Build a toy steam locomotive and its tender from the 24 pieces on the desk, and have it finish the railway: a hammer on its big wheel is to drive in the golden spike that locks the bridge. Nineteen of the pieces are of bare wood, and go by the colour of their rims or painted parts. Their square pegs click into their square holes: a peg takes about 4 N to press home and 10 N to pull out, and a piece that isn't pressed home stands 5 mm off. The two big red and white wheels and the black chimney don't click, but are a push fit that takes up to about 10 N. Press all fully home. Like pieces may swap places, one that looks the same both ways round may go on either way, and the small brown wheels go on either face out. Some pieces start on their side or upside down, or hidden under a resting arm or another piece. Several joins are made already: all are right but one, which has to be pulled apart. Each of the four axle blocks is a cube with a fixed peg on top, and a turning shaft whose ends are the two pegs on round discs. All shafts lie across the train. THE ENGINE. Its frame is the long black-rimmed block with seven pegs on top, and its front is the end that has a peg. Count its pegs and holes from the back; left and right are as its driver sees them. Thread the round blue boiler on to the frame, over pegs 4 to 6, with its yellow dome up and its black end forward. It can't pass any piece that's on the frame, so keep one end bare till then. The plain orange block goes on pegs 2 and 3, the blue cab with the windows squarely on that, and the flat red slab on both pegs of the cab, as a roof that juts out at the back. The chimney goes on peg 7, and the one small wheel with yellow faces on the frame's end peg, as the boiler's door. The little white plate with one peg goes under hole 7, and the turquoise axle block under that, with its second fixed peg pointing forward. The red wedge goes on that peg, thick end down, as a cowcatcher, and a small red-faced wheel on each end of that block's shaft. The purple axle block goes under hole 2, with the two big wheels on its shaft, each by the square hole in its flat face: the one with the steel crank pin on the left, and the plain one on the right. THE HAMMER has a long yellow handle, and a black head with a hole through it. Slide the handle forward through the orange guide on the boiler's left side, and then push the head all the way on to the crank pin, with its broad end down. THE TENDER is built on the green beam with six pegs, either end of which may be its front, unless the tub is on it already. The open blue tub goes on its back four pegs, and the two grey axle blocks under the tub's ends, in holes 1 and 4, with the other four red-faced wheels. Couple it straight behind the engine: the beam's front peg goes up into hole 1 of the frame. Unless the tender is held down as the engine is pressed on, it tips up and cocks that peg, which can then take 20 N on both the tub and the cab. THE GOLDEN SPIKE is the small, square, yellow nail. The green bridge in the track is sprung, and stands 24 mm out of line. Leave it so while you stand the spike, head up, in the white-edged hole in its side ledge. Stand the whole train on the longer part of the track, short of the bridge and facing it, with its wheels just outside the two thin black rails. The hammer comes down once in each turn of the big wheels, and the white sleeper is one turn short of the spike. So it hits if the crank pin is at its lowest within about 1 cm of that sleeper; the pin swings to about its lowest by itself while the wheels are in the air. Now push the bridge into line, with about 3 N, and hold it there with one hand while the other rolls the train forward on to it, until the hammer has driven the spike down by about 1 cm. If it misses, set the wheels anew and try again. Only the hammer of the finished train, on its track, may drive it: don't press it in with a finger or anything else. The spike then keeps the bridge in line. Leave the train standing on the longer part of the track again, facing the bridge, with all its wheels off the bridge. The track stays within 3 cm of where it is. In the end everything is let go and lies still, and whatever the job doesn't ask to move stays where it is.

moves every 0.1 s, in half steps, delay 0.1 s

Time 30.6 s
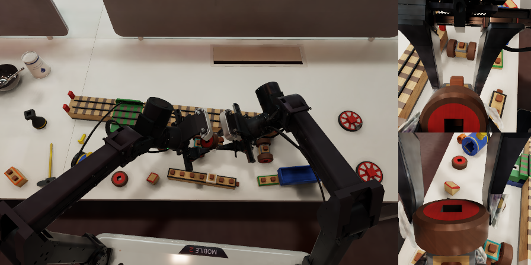C564 R511676325416553486480495598031 L507672324578559519521504402051

hold
L498500498498500500514
L498500500498500500513
L498500500498500500511
hold
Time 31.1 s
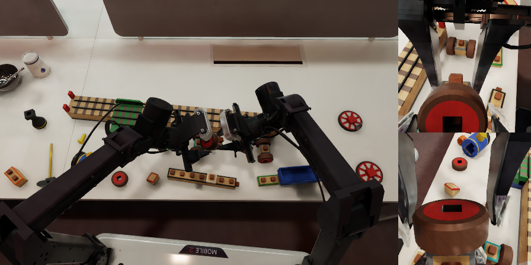C564 R511675325416552486480495598031 L506672324577560519522503402063

L502496502
L502496502
L502496500
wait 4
R502500502492506497490 L486488495500500500508
R504502502483510493490 L467476490500502500508
R508502501473518492490 L451466488500500500505
R508506501467522490490 L447464484
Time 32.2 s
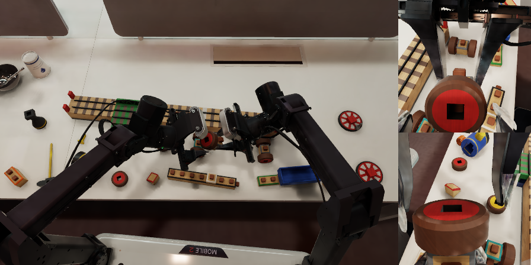C564 R511675325416552485483501599031 L503669324578559520523503403070

R508508499463524489490 L445482484492492505500
R510508499461526489490 L443498484484486507500
R512506499459526489490 L443518490477478510500
R512506499461526489490 L445530494473470512500
R510506499461526489490 L448542496471466514500
